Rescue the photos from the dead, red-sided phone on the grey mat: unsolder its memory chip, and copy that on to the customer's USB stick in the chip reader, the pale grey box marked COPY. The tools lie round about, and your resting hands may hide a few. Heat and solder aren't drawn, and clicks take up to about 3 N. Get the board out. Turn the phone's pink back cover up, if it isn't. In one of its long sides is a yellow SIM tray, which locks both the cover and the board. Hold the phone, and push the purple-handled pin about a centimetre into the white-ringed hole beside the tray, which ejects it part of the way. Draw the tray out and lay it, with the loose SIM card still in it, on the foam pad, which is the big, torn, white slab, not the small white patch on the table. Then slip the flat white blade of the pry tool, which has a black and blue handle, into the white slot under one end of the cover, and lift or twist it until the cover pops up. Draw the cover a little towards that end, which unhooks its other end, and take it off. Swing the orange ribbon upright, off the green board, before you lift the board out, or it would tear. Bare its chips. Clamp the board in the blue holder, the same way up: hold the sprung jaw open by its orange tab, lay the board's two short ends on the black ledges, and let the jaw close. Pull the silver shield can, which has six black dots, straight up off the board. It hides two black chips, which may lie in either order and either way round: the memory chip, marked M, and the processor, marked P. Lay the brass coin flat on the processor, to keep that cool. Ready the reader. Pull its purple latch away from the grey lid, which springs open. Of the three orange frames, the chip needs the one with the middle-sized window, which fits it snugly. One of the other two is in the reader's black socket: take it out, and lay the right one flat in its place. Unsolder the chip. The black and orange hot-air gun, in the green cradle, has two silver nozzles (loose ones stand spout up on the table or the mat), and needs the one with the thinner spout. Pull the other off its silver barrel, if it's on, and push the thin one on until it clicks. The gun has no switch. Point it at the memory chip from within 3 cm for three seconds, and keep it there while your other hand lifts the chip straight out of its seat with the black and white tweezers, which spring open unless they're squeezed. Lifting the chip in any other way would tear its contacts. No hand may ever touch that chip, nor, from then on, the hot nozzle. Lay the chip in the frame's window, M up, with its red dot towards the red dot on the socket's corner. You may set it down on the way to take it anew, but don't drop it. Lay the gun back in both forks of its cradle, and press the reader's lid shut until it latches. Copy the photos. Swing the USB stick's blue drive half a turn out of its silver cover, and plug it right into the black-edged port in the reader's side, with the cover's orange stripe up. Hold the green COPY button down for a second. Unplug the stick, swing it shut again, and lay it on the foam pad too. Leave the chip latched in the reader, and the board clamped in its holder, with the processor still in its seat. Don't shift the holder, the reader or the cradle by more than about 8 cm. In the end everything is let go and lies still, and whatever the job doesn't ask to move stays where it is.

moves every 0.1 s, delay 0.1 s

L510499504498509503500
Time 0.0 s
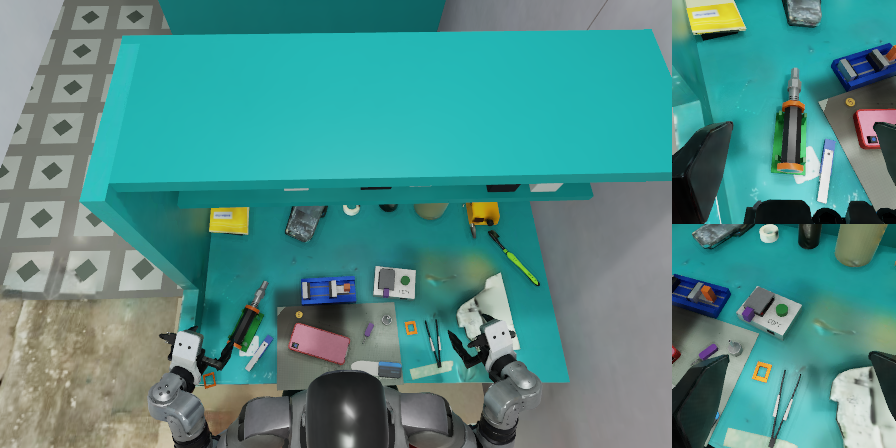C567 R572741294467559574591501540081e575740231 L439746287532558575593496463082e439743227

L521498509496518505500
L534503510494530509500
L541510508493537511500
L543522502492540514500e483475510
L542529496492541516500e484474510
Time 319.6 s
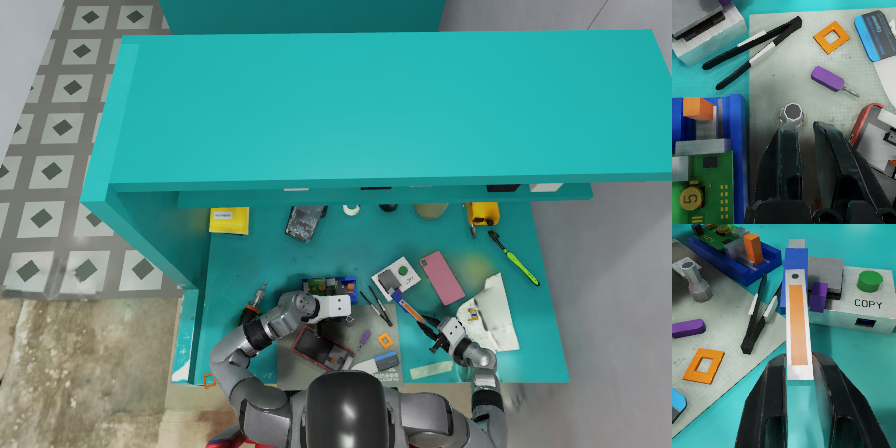C567 R553782303432544559566501575013e576740236 L509776301563578497495500400009e447741275

R460505498497487496490e495507503
R447506498496484494490e494509507
R447499498496483493490
R455493498496485493490
R467490498497489495490
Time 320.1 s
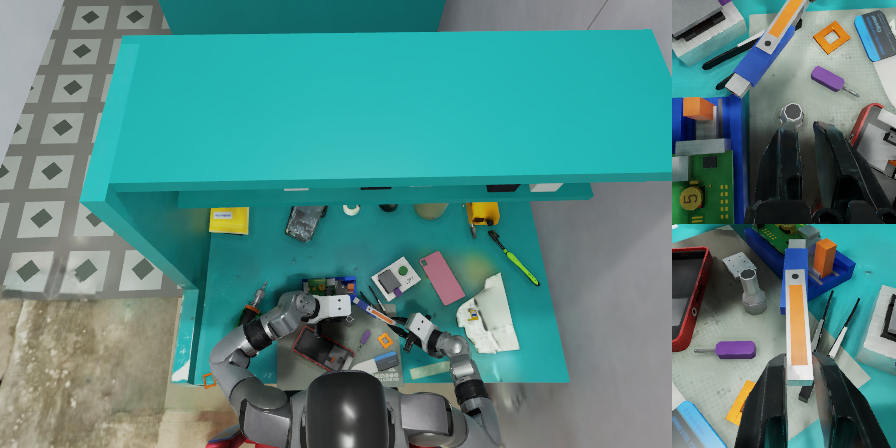C567 R534784302425552541548500588013e575743239 L509776301563578497495500400009e447741275

R475491499498492496490
R486495499499496498490
R493497500
R498498501
R499497502
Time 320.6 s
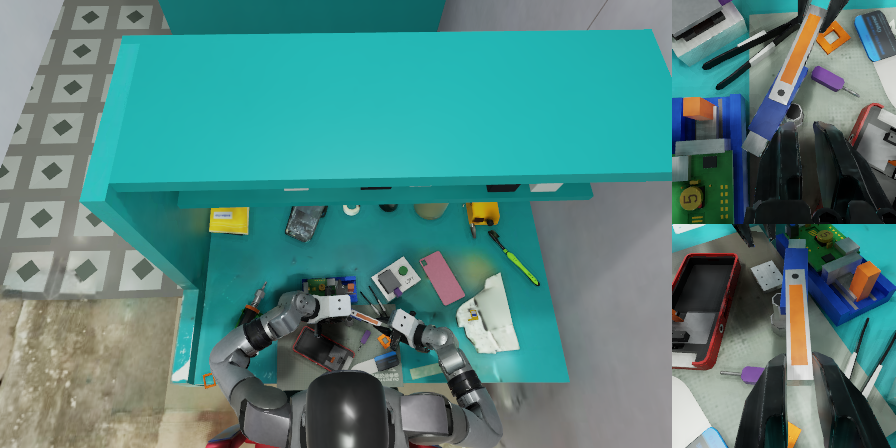C567 R526782300424556532540502592013e576742242 L509776301563578497495500400009e447741275

R499497502
R499497502
R499497502
R499497502
R499497502
R499497502
R499497502
R499498502
R499498502
R500499501
hold
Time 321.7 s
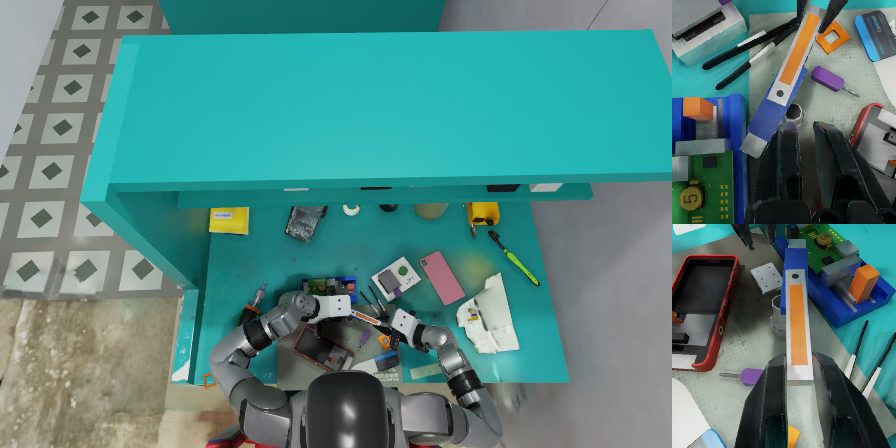C567 R526781301424556532540501592013e576742243 L509776301563578497495500400009e447742275

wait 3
L499506502
L497511503500499501500
L498516503
L500518502
L503512506
L504506511
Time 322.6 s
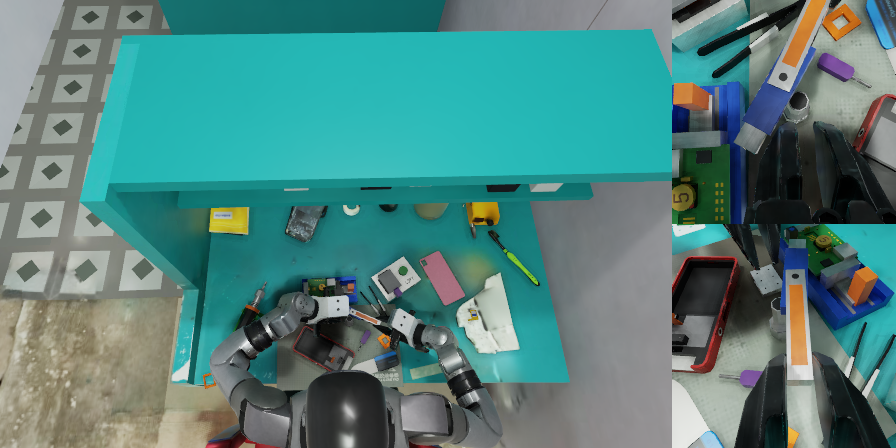C567 R526781301424556533540500592013e575742243 L508781301562579498496500400009e447743274

L505501515
L505500517
L507499516
L509499515
L512498512
